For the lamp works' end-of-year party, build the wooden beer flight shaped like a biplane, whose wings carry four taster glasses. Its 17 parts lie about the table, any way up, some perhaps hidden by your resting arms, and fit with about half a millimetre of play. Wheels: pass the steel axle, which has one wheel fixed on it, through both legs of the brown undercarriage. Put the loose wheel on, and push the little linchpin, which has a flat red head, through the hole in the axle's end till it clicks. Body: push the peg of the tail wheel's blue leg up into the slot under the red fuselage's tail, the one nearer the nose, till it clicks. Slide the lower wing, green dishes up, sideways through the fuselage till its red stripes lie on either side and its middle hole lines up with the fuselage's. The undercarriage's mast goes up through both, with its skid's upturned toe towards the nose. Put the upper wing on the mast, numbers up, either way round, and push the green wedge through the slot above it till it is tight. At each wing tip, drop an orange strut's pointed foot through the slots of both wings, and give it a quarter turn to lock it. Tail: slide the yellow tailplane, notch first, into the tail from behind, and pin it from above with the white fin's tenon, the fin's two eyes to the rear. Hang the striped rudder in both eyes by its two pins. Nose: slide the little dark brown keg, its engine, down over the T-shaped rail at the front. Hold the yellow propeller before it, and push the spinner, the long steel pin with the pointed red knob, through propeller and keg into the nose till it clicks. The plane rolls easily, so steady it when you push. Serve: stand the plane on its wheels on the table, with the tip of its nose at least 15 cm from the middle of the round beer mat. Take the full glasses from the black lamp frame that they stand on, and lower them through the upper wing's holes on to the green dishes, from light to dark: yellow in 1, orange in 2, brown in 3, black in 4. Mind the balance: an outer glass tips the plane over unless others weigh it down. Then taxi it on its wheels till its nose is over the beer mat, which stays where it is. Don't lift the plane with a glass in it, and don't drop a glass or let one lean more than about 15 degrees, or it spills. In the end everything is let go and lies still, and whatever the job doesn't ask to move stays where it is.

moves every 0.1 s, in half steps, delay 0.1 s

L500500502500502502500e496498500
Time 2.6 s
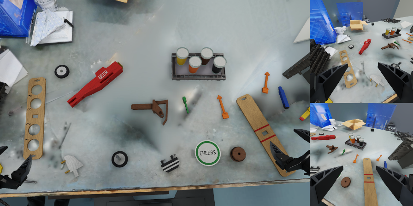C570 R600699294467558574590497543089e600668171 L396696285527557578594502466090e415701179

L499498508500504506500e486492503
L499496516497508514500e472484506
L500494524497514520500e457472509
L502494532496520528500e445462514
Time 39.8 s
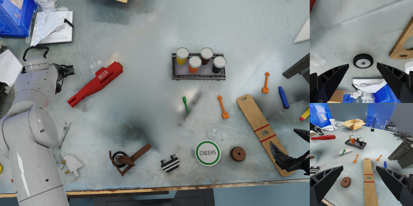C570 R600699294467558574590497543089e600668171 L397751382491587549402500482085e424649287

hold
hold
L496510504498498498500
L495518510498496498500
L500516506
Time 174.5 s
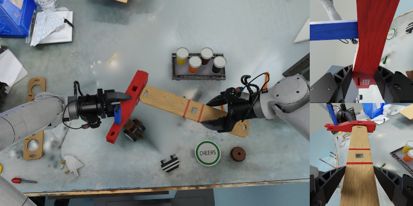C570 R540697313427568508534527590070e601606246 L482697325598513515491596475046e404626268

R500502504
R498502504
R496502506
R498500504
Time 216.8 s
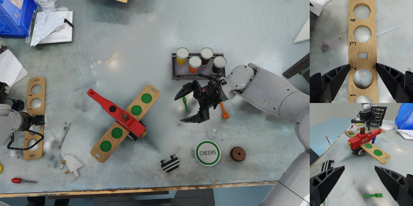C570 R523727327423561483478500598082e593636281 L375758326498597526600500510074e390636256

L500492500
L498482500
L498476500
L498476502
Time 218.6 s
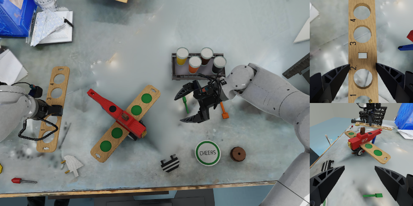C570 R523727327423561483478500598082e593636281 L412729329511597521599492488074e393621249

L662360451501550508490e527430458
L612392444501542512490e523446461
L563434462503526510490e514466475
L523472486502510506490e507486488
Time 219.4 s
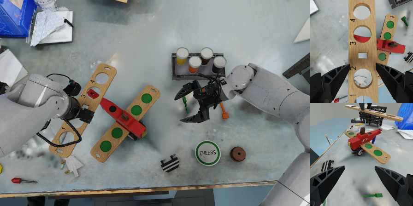C570 R523727327423561483478500598082e593636281 L437707318509598518592499460074e400609245

L536506504504510500490e511496517
L620526502508530501490e536492557
L690546481508546499490e558496588
L669548460502540496490e553502578
L580530467498520498490e525504538
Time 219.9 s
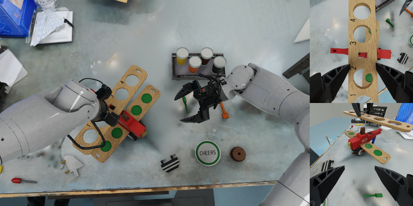C570 R523727327423561483478500598082e593636281 L466713317515597521580501440074e405609253

L519510489
hold
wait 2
L500506500
L500510500
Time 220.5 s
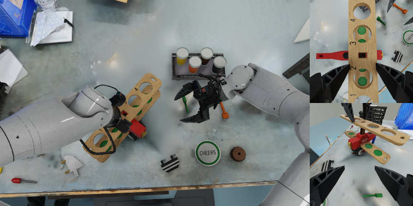C570 R523727327423561483478500598082e593636281 L469714315516597520578500438074e407609257

L500510498
L498510498
L498510498
L498512498e510492503
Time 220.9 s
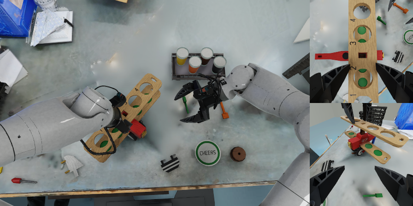C570 R523727327423561483478500598082e593636281 L469716315516597520578500438074e408609258

L498508498e510490501
L498504498
L500504500
L500504500
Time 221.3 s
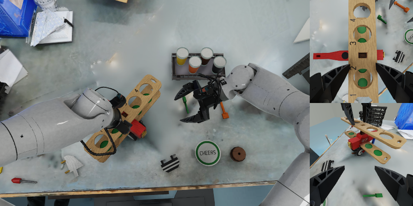C570 R523727327423561483478500598082e593636281 L469717315516597520578500438074e409609258

L500506498
L500506500
L498506498
L498506498
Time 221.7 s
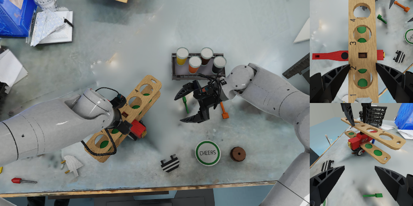C570 R523727327423561483478500598082e593636281 L469718315516597520578500438074e409609259

L500508500
L500506500
L498506500
L498506500
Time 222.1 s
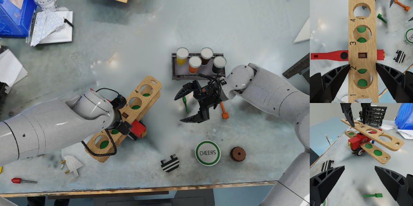C570 R523727327423561483478500598082e593636281 L469719315516597520578500438074e409610259

L498506500
L500506500
L500506500
L498506500
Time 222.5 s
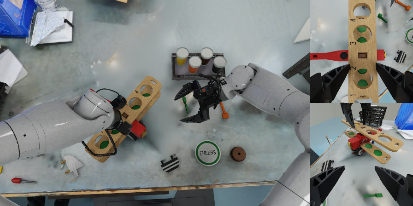C570 R523727327423561483478500598082e593636281 L469720315516597520578500438074e409610260

L498504500
hold
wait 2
L500506500
L500508500
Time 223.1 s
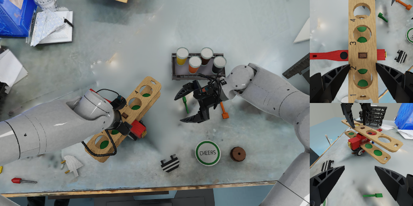C570 R523727327423561483478500598082e593636281 L469721315516597520578500438074e409610260

L500510498
L500508500
L500508500
L500508500
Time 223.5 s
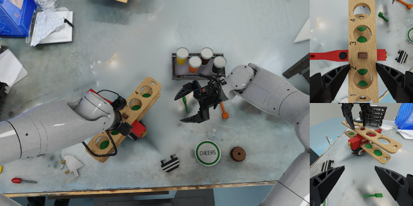C570 R523727327423561483478500598082e593636281 L469723315516597520578500438074e409611261

L500506500
L500506500
L498506500
L498506500
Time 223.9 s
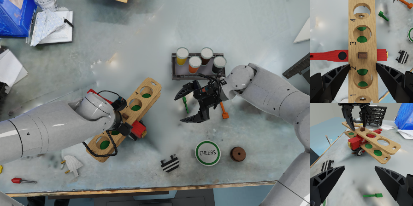C570 R523727327423561483478500598082e593636281 L469724315516597520578500438074e409611262

L500506500
L500506500
L500504500
L500504500
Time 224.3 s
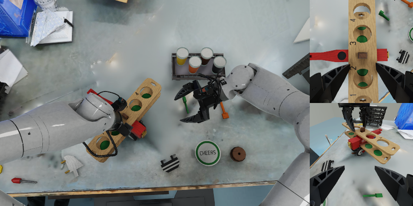C570 R523727327423561483478500598082e593636281 L469725315516597520578500438074e410612262

L500506500
L500506500
L500506498
L498504500
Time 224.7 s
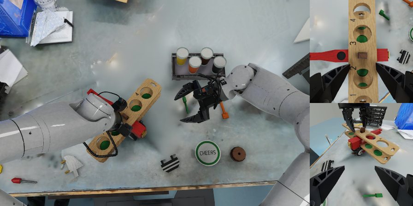C570 R523727327423561483478500598082e593636281 L469726315516597520578500438074e410612262

hold
hold
hold
L500502498500500500514
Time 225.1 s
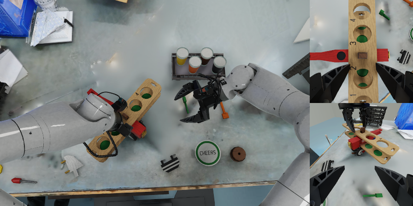C570 R523727327423561483478500598082e593636281 L469726315516597520578500438074e410612263

L500502498500498500513
L500502498500500500511
hold
hold
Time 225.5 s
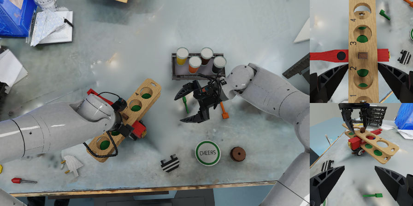C570 R523727327423561483478500598082e593636281 L469726315516596521578500438085e410612263

hold
L498490496
L496480494
L496472496
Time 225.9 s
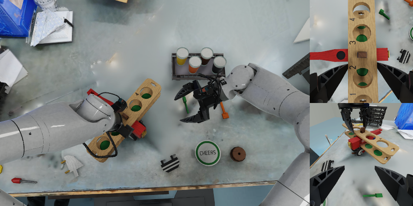C570 R523727327423561483478500598082e593636281 L468725314516597520578500438085e409612261

L496472496
L496472498
L496474498
L498484498
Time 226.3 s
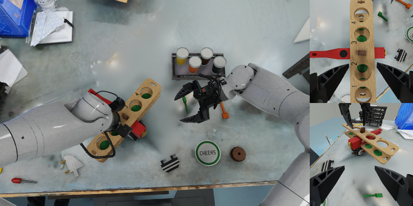C570 R523727327423561483478500598082e593636281 L467720314516597520578500438085e408610258

L500494500
hold
hold
R506500498500502498500e502496496
R524500496501502492500e509488489
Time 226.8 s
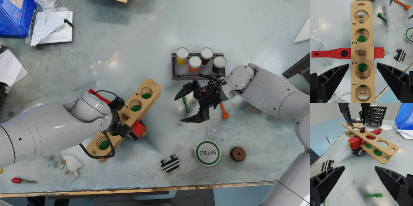C570 R523727327423562483479500598082e594635280 L467719313516597521578500438085e408609257

R551500491503502484500e520478477
R573498489506504478500e531470462
R591496482506508476500e540464451
R602496475508508474500e544464437
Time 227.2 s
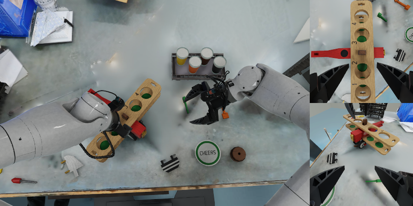C570 R537727325433573487481500598082e599630273 L467719313516597520578500438085e408609257

R607498465508508470500e549468425
R601496459510510471500e552474415
R589496456514510475500e552484409
R573500453515506479500e553498407
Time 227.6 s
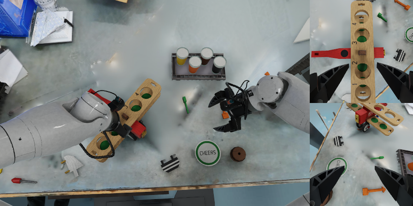C570 R559727318450587498487495599082e609626258 L467719313516597520578500438085e408609257

R553504456517504481500e548516411
R529506464519502485500e546530417
R502502472523498490500e539542425
R477498482527494492500e535550434
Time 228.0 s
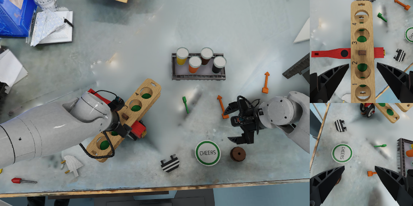C570 R568728311463592512486482597082e618630241 L467719313516597520578500438085e408609257

R456492493528492494500e528558448
R442482504532490496500e523560461
R433474509532488500500e518560473
R429468511532488502500e513556483
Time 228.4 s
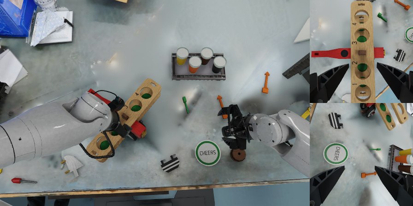C570 R558725312466589530479462590082e623640232 L467719313516597520578500438085e408609257

R433466513530490502500e509548493
R439466508524490502500e504538498
R453472507518492501500e502528502
R470482504512496503500e502518500
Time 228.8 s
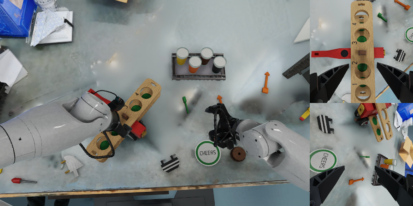C570 R547719314464583543473446580082e624648231 L467719313516597520578500438085e408609257

R488490501e500508498
hold
hold
hold
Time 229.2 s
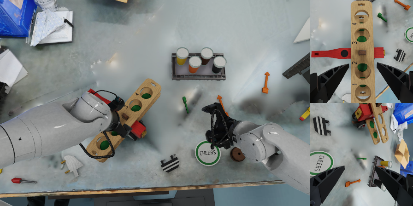C570 R546718314463581545474444579082e624650230 L467719313516597520578500438085e408609257

hold
R498502500e500508502
R496504504e500512504
R494506506500496502500e500516506
R493508512502496502500e500522506
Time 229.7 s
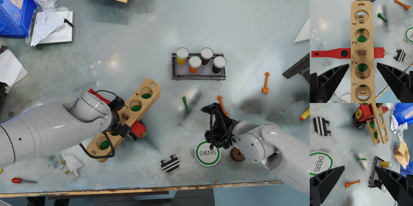C570 R545718315462581545473444578082e624652231 L467719313516597520578500438085e408609257

R491512515504496502500e499528510
R483516515504492502500e499532514
R477520516504490502500e497536520
R471522516506488502500e494538526
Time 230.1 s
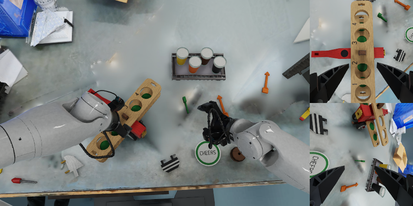C570 R542721318458579546469441574082e624658234 L467719313516597520578500438085e408609257

R463526515506484500500e492536532
R455528515506480496500e489536541
R449530515506476494500e484532551
R445532512507474490500e480526557
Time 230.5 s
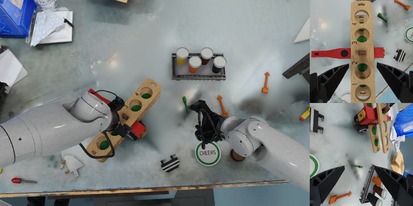C570 R533726321453577543457437565082e622665242 L467719313516597520578500438085e408609257

R445536510509472487500e478520561
R445536508511468483500e473510564
R451538509511466479500e471500566
R459538509514464475500e467490570
